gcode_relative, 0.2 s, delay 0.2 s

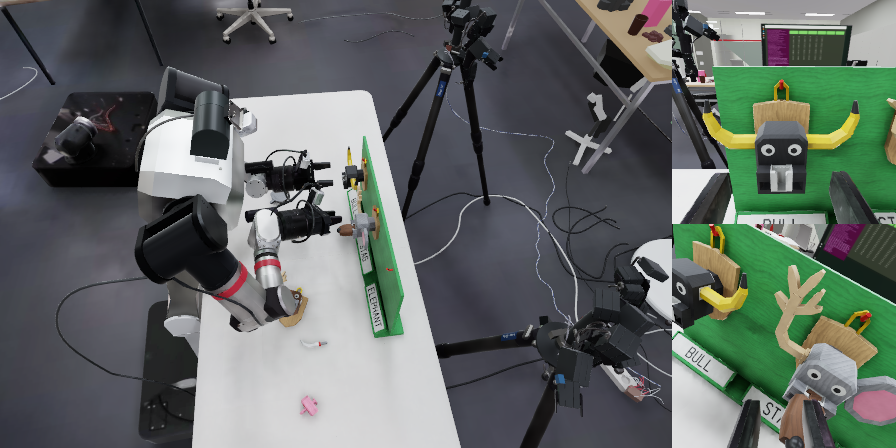R 322 62 223, 89 30 -34, 42 -83 36, 28. L 325 245 221, 100 -1 3, -1 -100 1, 69. Camera 231 -695 1285, 7 57 -82, 99 -13 0

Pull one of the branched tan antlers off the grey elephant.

T1 G91 G1 X2.0 Y-7.7 Z-4.7 A4.7 B3.6 C-7.3 S29.0
T2 G91 G1 X0.0 Y0.0 Z0.0 A0.0 B0.0 C0.0 S69.3
